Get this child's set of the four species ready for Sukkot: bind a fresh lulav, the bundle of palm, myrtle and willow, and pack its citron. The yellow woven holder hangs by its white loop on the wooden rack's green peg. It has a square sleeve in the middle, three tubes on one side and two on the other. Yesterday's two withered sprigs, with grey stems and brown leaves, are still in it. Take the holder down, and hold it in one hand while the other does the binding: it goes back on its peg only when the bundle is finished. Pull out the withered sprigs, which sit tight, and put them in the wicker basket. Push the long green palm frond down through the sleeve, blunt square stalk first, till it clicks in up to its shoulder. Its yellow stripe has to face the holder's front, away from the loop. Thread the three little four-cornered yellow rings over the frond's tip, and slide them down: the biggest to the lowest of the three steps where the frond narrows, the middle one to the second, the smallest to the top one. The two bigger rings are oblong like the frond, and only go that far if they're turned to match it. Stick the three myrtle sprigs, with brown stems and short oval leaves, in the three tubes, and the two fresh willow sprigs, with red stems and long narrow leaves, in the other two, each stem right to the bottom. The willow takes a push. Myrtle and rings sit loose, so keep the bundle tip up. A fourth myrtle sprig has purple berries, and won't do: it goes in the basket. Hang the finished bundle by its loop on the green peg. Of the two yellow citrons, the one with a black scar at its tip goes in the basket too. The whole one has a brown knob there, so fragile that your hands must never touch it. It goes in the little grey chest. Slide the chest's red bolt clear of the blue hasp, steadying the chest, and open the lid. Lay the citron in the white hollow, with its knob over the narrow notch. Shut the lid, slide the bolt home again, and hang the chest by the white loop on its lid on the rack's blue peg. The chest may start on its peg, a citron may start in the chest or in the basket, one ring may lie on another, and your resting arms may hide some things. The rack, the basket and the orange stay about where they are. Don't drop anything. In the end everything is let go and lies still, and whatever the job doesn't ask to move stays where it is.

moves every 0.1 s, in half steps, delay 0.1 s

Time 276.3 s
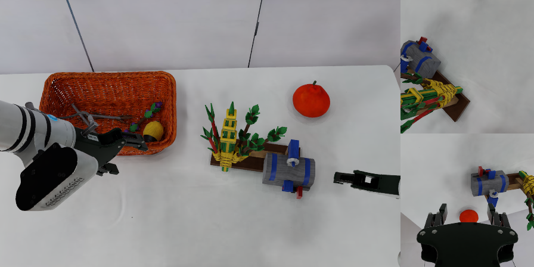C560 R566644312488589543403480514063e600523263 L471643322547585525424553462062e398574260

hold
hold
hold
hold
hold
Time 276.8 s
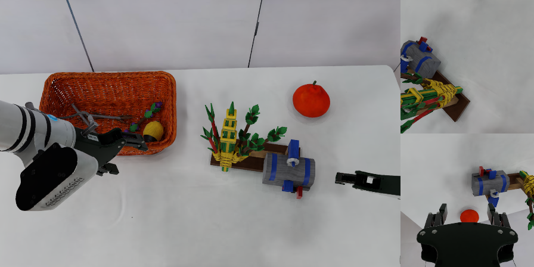C560 R566643312488589543403480514063e601523262 L471643322547585525424553462062e398574260

hold
hold
hold
hold
hold
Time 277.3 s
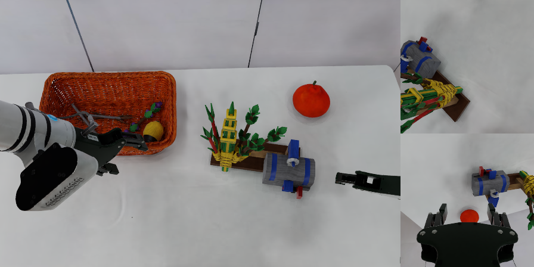C560 R566643312488589543403480514063e601523262 L471643322547585525424553462062e398574260

hold
hold
hold
hold
hold
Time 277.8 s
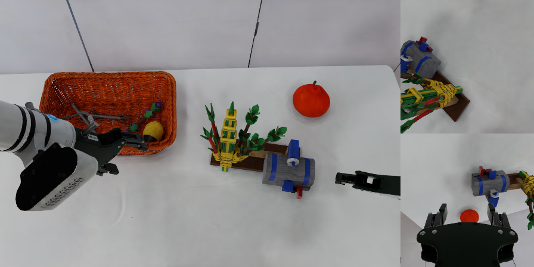C560 R566643312488589543403480514063e601523262 L471643322547585525424553462062e398574260

done
